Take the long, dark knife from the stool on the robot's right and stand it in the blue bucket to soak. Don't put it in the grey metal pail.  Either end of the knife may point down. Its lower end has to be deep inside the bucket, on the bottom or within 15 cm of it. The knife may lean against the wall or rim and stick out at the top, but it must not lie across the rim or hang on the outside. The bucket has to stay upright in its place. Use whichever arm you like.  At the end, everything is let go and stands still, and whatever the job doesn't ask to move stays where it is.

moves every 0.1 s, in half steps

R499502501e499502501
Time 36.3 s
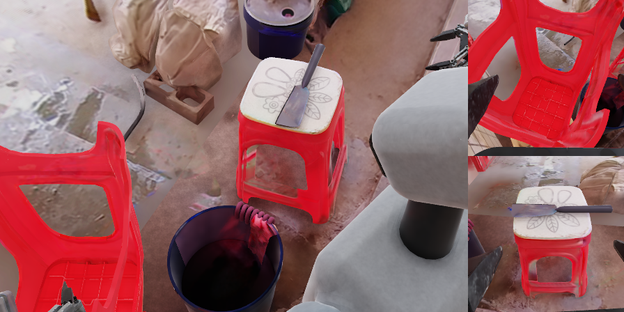C556 R618733482421556526531500595102e690704374 L436661302471559575593498537102e547606252

R496510504e497510506
R490524507499498501500e494520511
R483534511e488530519
R476544515498496504500e484540526
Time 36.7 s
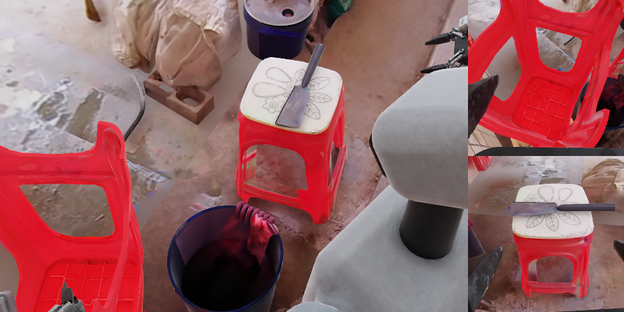C556 R616738483420555525530501595102e689709377 L436661302471559575593498537102e547606252

R466550519498494504500e479546533
R456558520498490504500e473550542
R446560521500488503500e468552547
R437562524499488501500e462552553
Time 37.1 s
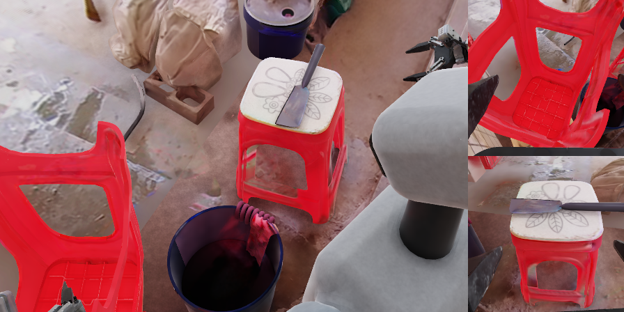C556 R607750487418555519524502597102e683718385 L436661302471559575593498537102e547606252

R426560526500486500500e457548560
R419556528503484497500e454544565
R414552529504482496500e450538569
R412544529504480493500e446530574
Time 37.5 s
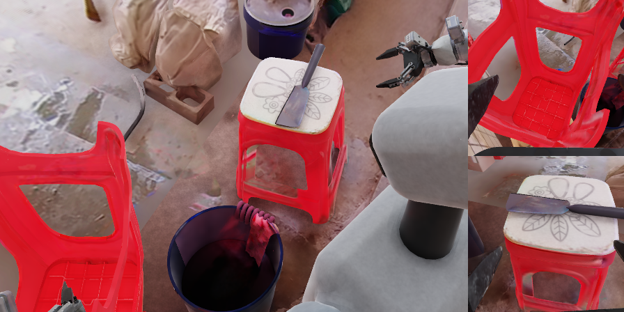C556 R592762492418557511513500599102e674726397 L436661302471559575593498537102e547606252

R414538532507480490500e443520576
R417530535509480489500e444512575
R425524538510480485500e444502575
R434514541512480483500e446492574
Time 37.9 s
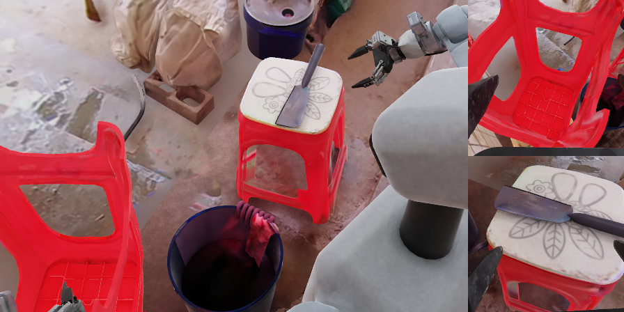C556 R577769499424564503498493600102e664728412 L436661302471559575593498537102e547606252

R445504544515482483500e450484569
R456500547515484481500e453478564
R469496549516486479500e457472560
R479488550516488479500e462468553
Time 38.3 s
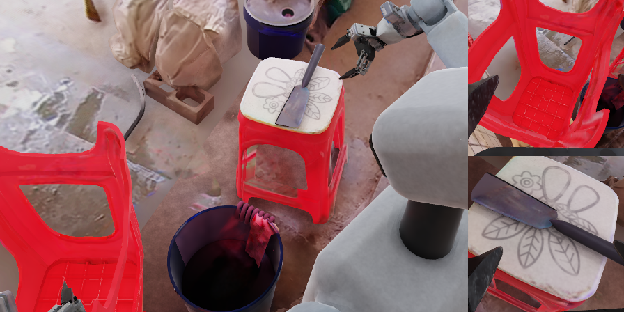C556 R569770508433574503486483598102e655724424 L436661302471559575593498537102e547606252

R492486549515490481500e468466547
R499482548513492482500e472466540
R506482544513494482500e477468533
R509480538510496485500e481472526
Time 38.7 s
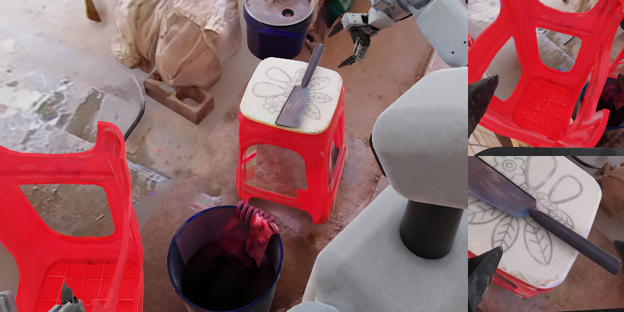C556 R569767517443582507478477595102e650718431 L436661302471559575593498537102e547606252

R511482531507496487500e487476521
R511488526507498490500e491480514
R508492514506500494500e496488507
R504498507e500496503
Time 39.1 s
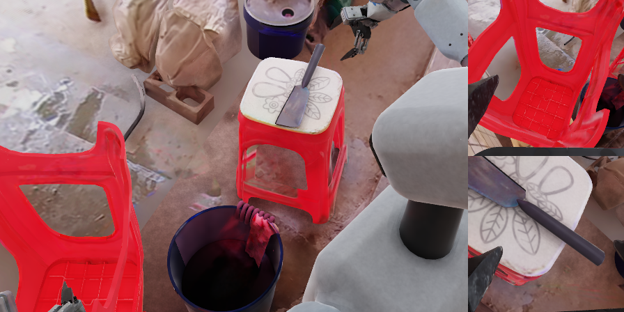C556 R570765521447584510476474594102e648715434 L436661302471559575593498537102e547606252

R501498501
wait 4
R498504504502494496500
R496508507504488490500
R491512511509480483492
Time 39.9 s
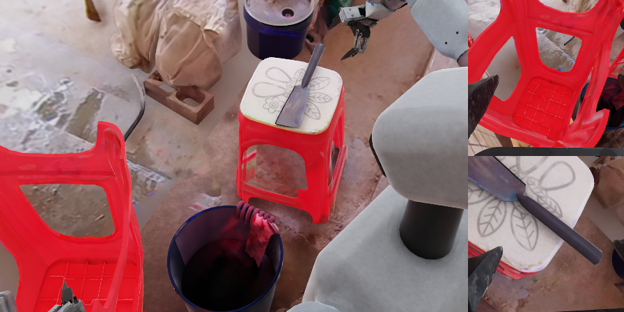C556 R571766522452587509469473591101e645714435 L436661302471559575593498537102e547606252

R488514514512474481492e470474526
R485514517513474479489e468468527
R492516518513474476493
R490516518513474476490
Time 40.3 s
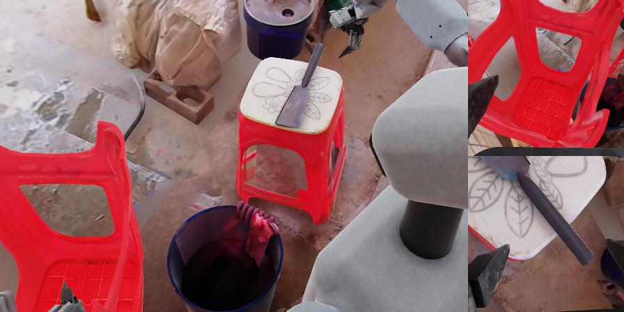C556 R569769525464593510448471581089e639710440 L436661302471559575593498537102e547606252

R485516517513472476493
R488514517513472476490e467476520
R487516515512474478493e471472519
R492516518513474476490
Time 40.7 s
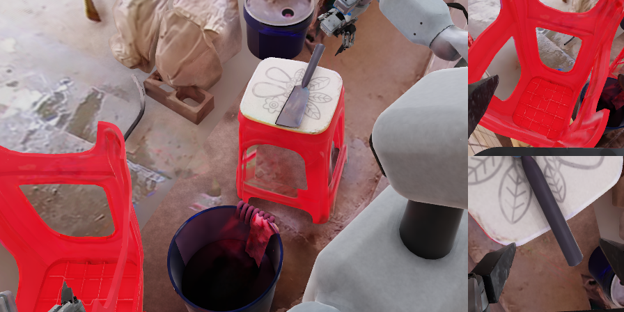C556 R567773528478597513429474566079e632708443 L436661302471559575593498537102e547606252

R490518518513472476493
R487520518513472476490
R488522519513474476493
R488528519513474476490e471484511
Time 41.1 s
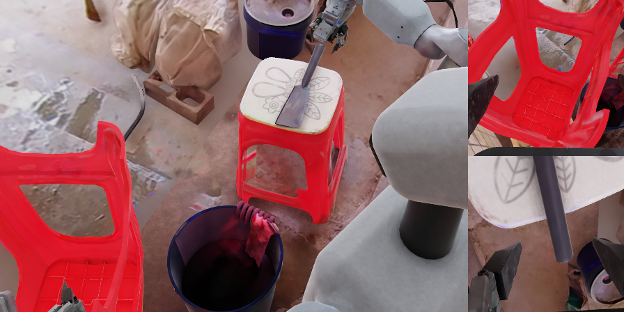C556 R565777532491598520415482549068e625707446 L436661302471559575593498537102e547606252

R487532521512474478493e471482511
R498536518509482483489
R498536513504492493492
R504532510502496496495
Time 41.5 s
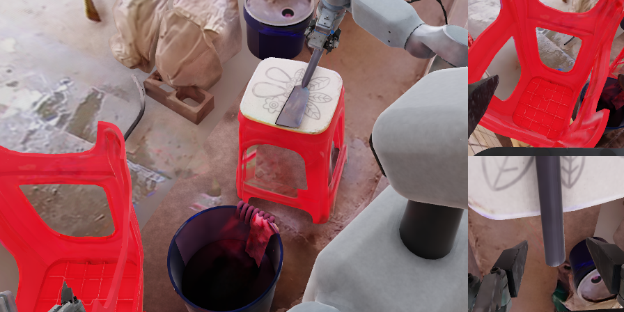C556 R564784536497597525409487538057e621706447 L436661302471559575593498537102e547606252

R501528507
R500522506500498497500
R501518504e493492504
R503516503500498497500e496490504
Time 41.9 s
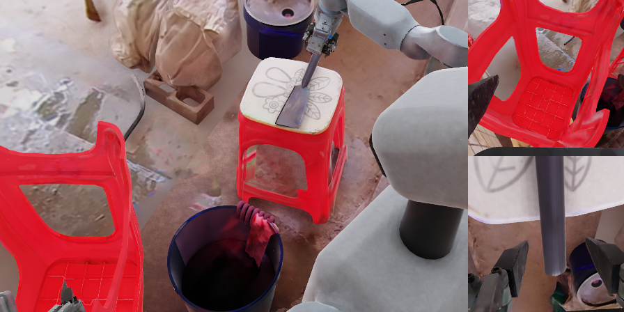C556 R563788536498597525408488537056e619706447 L436661302471559575593498537102e547606252

R504510507
R501510507
R498512504501498499500
R500508503
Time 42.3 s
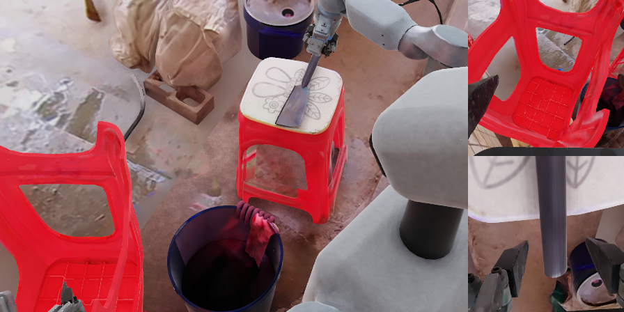C556 R564790538498597525408489536056e618706447 L436661302471559575593498537102e547606252

R500506500
hold
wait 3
R500506500
R501510501
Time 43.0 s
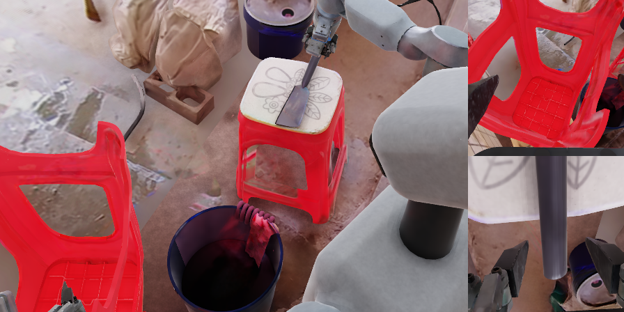C556 R563791538498597526407489536056e617706447 L436661302471559575593498537102e547606252

R501514501
R501514501
R500514500
R501514501
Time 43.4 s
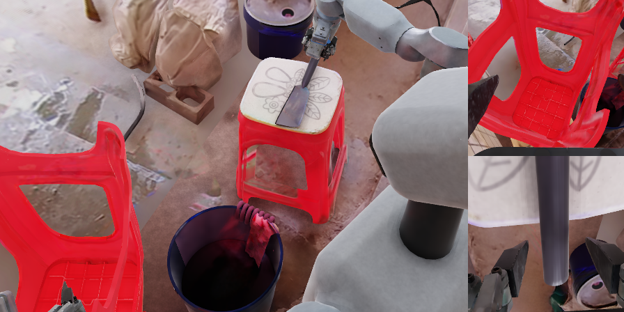C556 R563794538498597526407489536056e616707447 L436661302471559575593498537102e547606252

R501514501
R501514501
R501514501
R501514501
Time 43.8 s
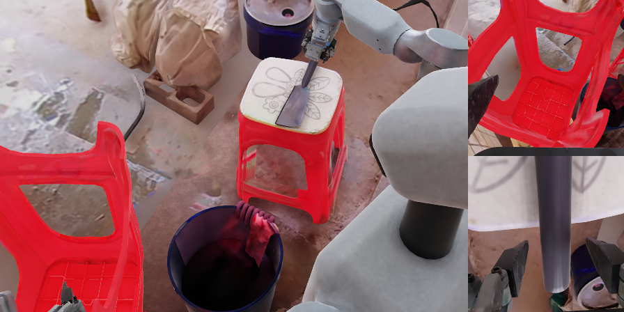C556 R563796538498597526407489536056e615708447 L436661302471559575593498537102e547606252

R501514501
R500514500
R500510500501500499460
R500504500501500499460
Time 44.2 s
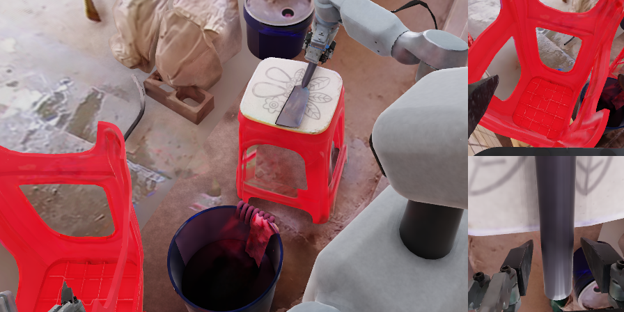C556 R563798539499597526407489536038e614708447 L436661302471559575593498537102e547606252

R500500500500500500460e500490503
R500500500500500500472e500490503
R500500500500500500475
R500500500500500500475
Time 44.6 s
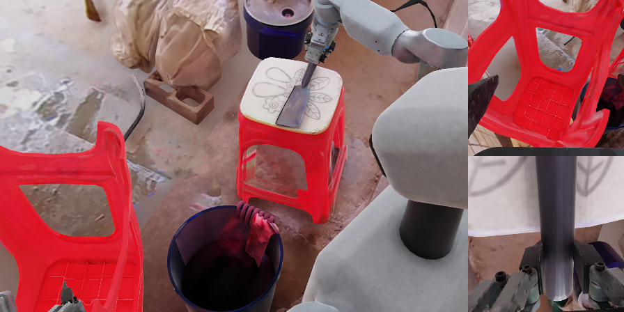C556 R563798539499597526407489536025e614707447 L436661302471559575593498537102e547606252

R500500500500500500475
hold
hold
hold
